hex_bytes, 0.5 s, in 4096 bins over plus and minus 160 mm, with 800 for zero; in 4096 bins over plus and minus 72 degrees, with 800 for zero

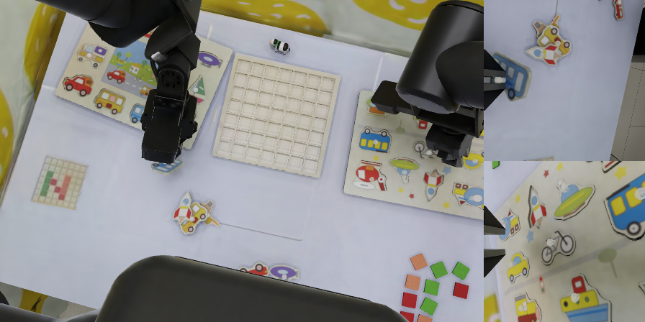R 392 742 128, 47 83 -29, 54 -1 84, 15. L -133 719 128, -20 85 -49, -98 -15 14, 6. Camera 821, 0 99 16, 100 0 0

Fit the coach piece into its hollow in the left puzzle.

800800800800800800D7966091C7FA7AC701395FFF
